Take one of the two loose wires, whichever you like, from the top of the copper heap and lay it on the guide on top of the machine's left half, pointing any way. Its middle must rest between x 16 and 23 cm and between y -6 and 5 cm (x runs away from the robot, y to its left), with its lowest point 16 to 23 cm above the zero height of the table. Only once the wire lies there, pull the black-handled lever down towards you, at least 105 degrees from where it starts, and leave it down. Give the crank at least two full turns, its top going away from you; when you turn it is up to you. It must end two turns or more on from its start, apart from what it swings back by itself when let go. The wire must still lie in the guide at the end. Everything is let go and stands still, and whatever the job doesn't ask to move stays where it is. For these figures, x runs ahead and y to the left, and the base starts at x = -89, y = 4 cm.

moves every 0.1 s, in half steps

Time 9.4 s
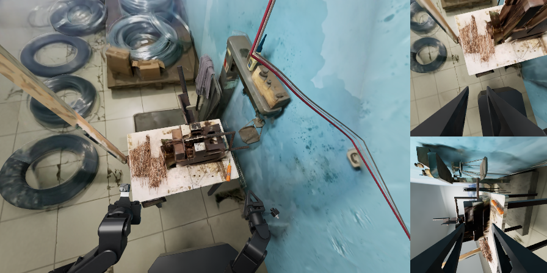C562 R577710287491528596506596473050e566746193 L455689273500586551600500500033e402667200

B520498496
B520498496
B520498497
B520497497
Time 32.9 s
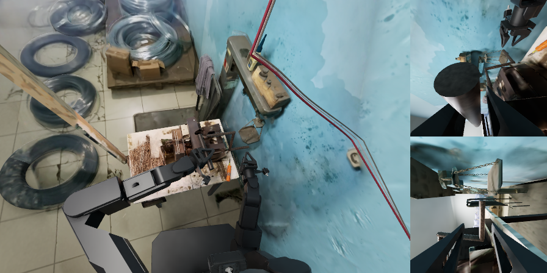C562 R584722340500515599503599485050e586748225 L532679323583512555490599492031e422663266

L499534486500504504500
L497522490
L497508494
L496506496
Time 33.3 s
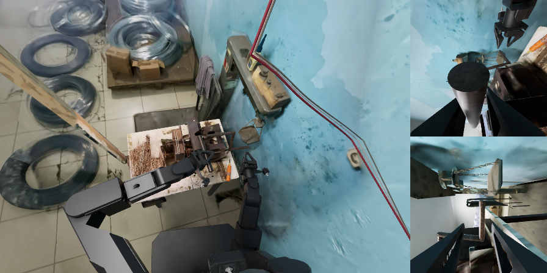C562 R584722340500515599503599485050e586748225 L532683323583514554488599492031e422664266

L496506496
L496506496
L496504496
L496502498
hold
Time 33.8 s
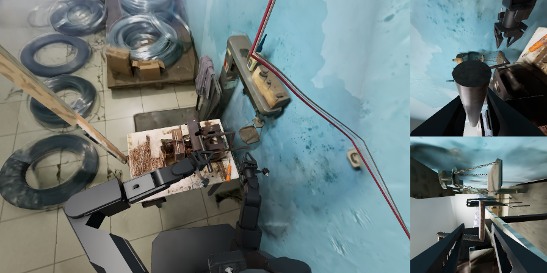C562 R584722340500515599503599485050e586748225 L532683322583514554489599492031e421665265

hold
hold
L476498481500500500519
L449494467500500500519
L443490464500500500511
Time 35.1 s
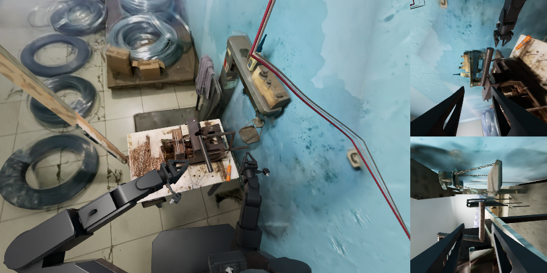C562 R585722340500515599503599485050e586748225 L504668304583515554489599489049e401655236

L493468493506500499500
L508486499
L510488499
L508488499
L510488499
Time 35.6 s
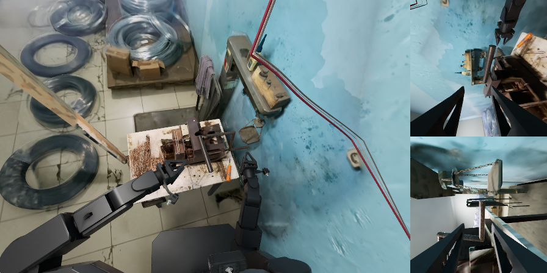C562 R584722340500515599503599485050e586748225 L502667304582515555488599490049e399654233

L508488499
L508492499
L504496500
hold
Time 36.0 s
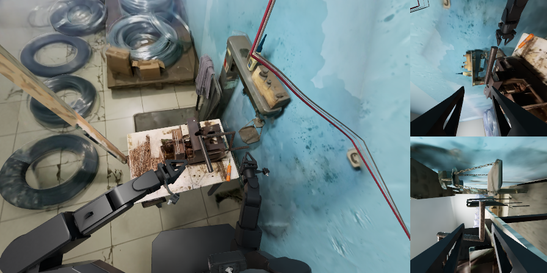C562 R584722340500515599503599485050e586748225 L503665304583514554489599491049e400654234

hold
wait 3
R497508530502500500490
R496514558502500500490
R495522568498500502495
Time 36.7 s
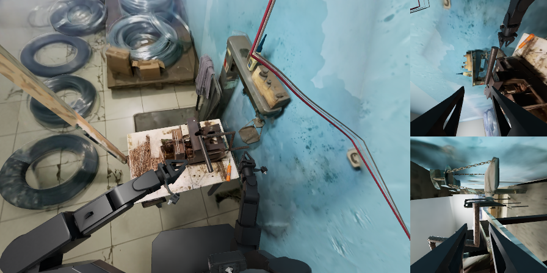C562 R584727345500516599503599484039e586747228 L503665304583514554489599491049e400654234

R496502578
R498502580e523482569
R501508572e528482563
R505502545501498494472
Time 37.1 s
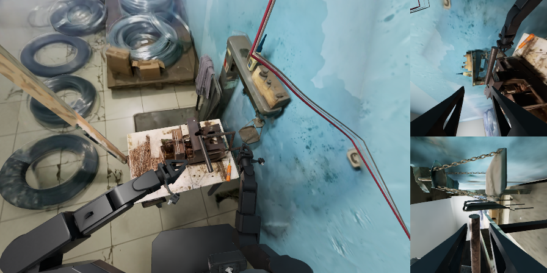C562 R584729357501516599502599484034e589745237 L503665304583514554489599491049e400654234

R500494520500498498472
R495490510502498500485
R497498506
R497498506
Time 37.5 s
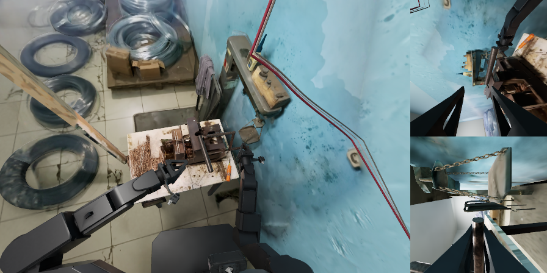C562 R584728358500514599502599486015e589744239 L503665304583514554489599491049e400654234

R497498508
R504486478504502500500
R511474453510504501500
R511470449512502501500
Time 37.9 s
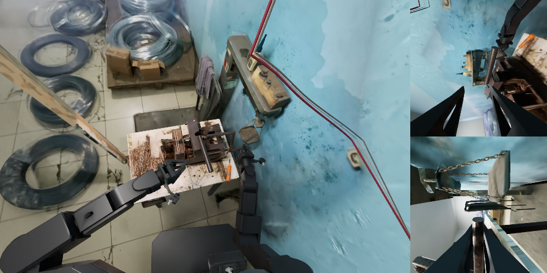C562 R584727356501514599502599486015e589745237 L503665304583514554489599491049e400654234

R514454437514502501500
R517440429514504503500
R520422422518506504507
R520410426518504504507e514508457
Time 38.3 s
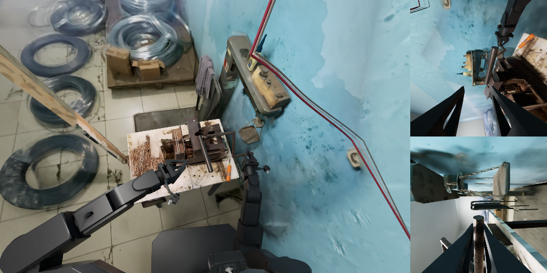C562 R586719343502508600500600492019e590747227 L503665304583514554489599491049e400654234

R516400437518504504505e516504478
R520390444520506498500
R515382455522506498500
R512376463520506500500
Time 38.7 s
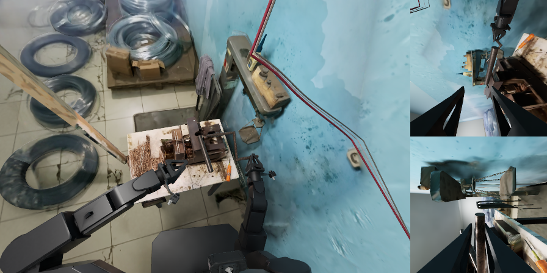C562 R588708334504506600499600494022e591747227 L503665304583514554489599491049e400654234

R510368479518508500500
R509354491520508498500
R502350504522508498500
R501360510520510498500
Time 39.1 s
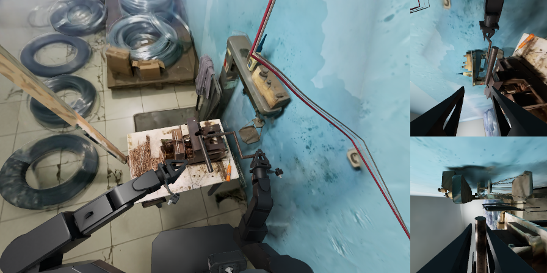C562 R589689334510504599499600496023e590743242 L503665304583514554489599491049e400654234

R495370526514512499500
R494370540512512499500
R488376561512512501500
R485396573508514501500
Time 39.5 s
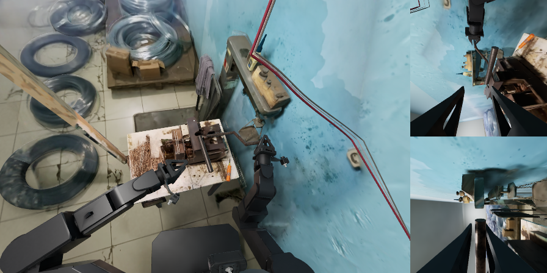C562 R589669343520500598500600500023e587732264 L503665304583514554489599491049e400654234

R482430575504512500490
R481450572504510500490
R483464565504510500494
R483474569504510502500
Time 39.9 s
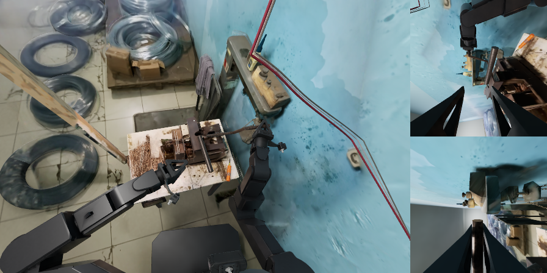C562 R587661357529499596500600501015e581722275 L503665304583514554489599491049e400654234

R483482573502510502500
R483492573500510504500e483466530
R483506573500508504500e492472523
R487518573500508500500
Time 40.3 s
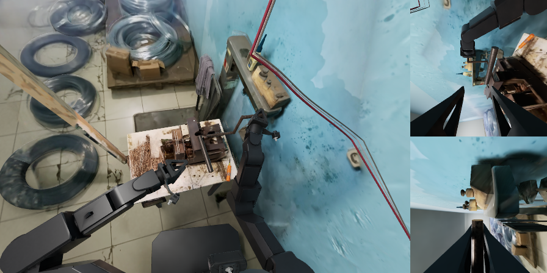C562 R584659371536496593500600505015e578717280 L503665304583514554489599491049e400654234

R485528571498508500500
R483544569498506502500
R481556566498504504500
R483566565496504504500e505492509
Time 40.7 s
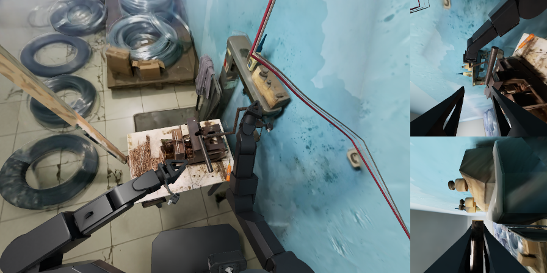C562 R582662383541491591499599510014e576714282 L503665304583514554489599491049e400654234

R488552541494502503531e508494505
R496542518490500497531
R504516500498500500519
R506504497
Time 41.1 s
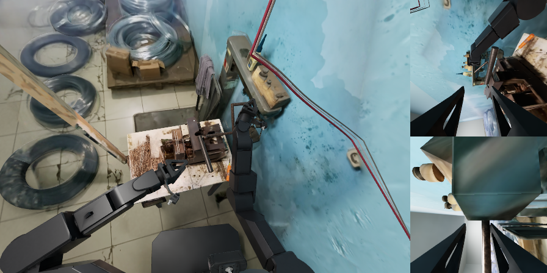C562 R580669388540496592498600505044e577713283 L503665304583514554489599491049e400654234

R507498495
R509498495
R507498495
R513506467500496500506
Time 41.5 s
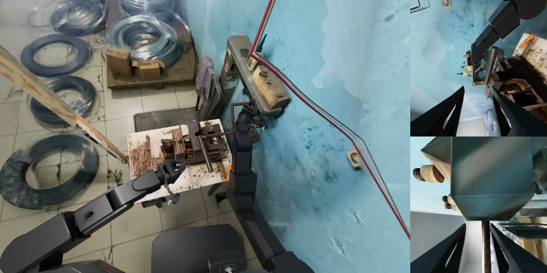C562 R580669387540496592498600505045e578714282 L503665304583514554489599491049e400654234

R518512442498488500506
R524514426500488498500
R517520427502488498500
R509522431502486500500e543548452
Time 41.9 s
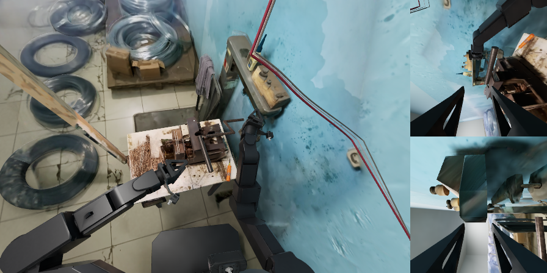C562 R583674374531498595498600503049e583723274 L503665304583514554489599491049e400654234

R509530433498486500500e545546450
R514536437498488496500
R510544443498486498500
R506554446494486499500
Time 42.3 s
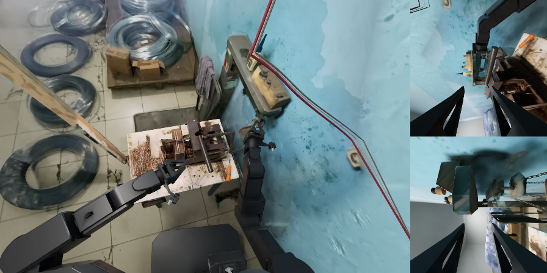C562 R585682363521500598500600501049e591732263 L503665304583514554489599491049e400654234

R511560449494488499500
R507556450496488500500
R511560451494490499500
R511562455492490499500
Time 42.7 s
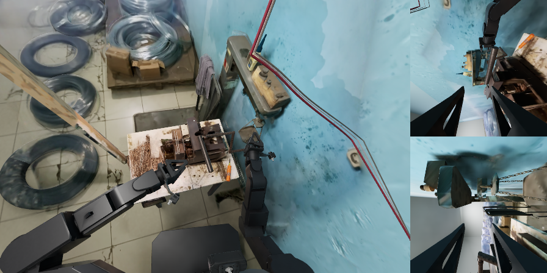C562 R585694353511504599501600496049e596739251 L503665304583514554489599491049e400654234

R508564459494492499500
R506566460494492499500
R502574464492494501500
R501572468492496499500e499522436
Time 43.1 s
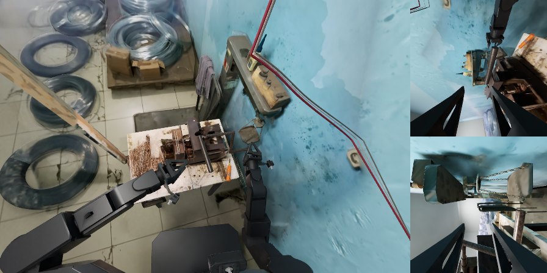C562 R585706346505507600502600493049e600743238 L503665304583514554489599491049e400654234

R499568474492496499500
R500550482494498501500
R495546487494498503500
R497540490
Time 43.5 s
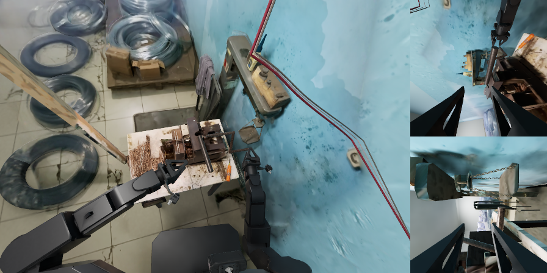C562 R586712342504507600503600492049e601745231 L503665304583514554489599491049e400654234

R495546487494498501500
R495550489492498501500
R495540493494498501500
R494534495494498501500
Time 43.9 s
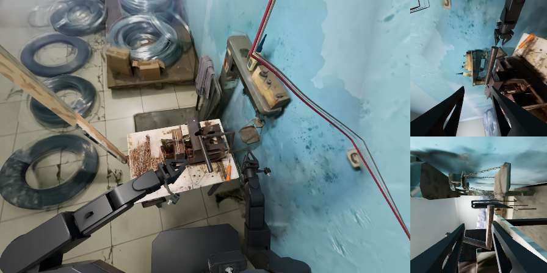C562 R585718340502509600503600491049e601746226 L503665304583514554489599491049e400654234

R494530495494498501500
R496530496
R496532496
R496534496494500503500
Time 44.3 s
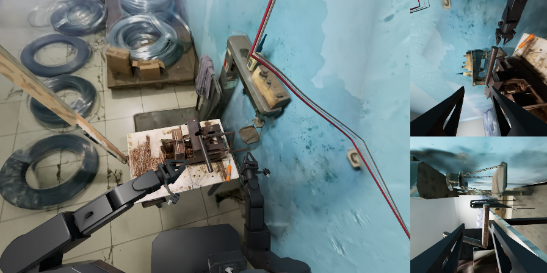C562 R585720339502510600503599490049e602746225 L503665304583514554489599491049e400654234

R496528496494500501500
R494520497
R496516500
R494516499
R496516500
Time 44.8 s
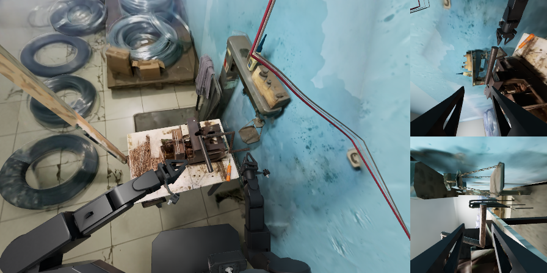C562 R585722339502511599503599489049e602746224 L503665304583514554489599491049e400654234

R496516500
R496512500
R496508500
R496504500
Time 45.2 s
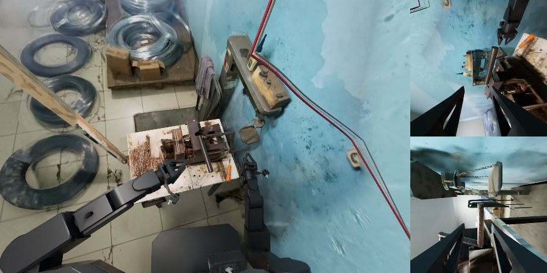C562 R585723339502512599503599488049e601746224 L503665304583514554489599491049e400654234

R498504500
hold
hold
R497506530500500502491
R496508560500500502491
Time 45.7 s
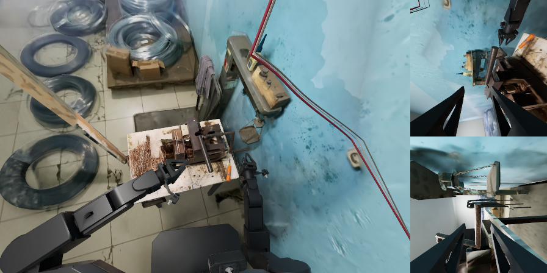C562 R585726341502514599503599486043e601746225 L503665304583514554489599491049e400654234

R496504558500500500494
R493484566
R493492572
R496494562
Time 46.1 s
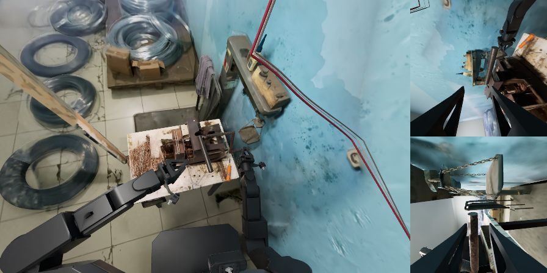C562 R584728352502514599502599486040e600745233 L503665304583514554489599491049e400654234

R499488534502500500472
R499486512504500498472
R499486508504500498485
R499494506
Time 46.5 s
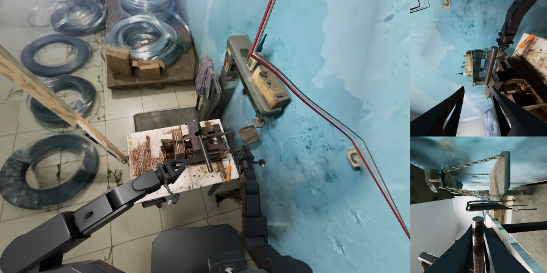C562 R584726354502512599502599488015e599744236 L503665304583514554489599491049e400654234

R499494506
R499492506
R508480477506500501500
R517462449510502501500
R523440430514504501500e498516443
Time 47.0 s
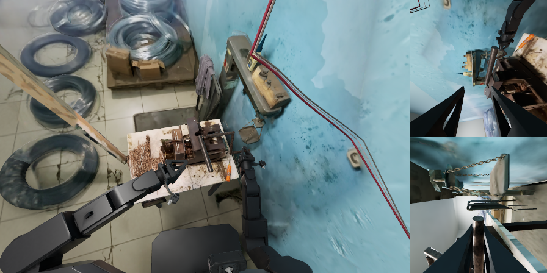C562 R584724350501511599502599489015e600745233 L503665304583514554489599491049e400654234

R528428424516504504500e498514443
R525416432518504504507
R523410436518504502507
R520402446518504502505
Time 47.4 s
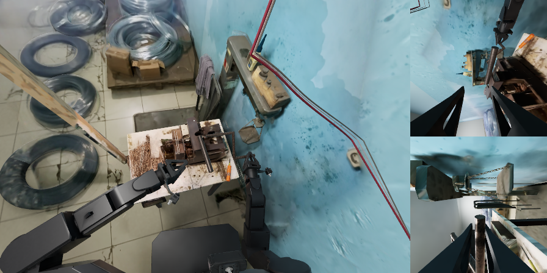C562 R587714339502506600501600494021e599746226 L503665304583514554489599491049e400654234

R517396453518504502500
R516388463518506502500
R513384469518506502500e482496538
R510372485520508502500e477490568
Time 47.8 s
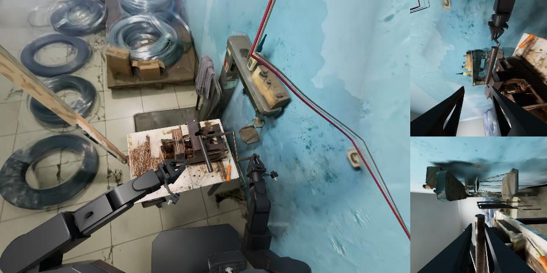C562 R588703333506506600500600494022e598746229 L503665304583514554489599491049e400654234

R509362495520510504500
R506362505520508502500
R503368508518508500500
R497376526514510499500
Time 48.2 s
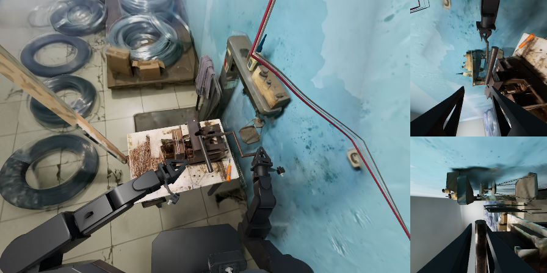C562 R589685335512503599500600497022e594740247 L503665304583514554489599491049e400654234

R492370541514512501500
R486378563510512501500
R484394575508512501500
R484428575504512500490
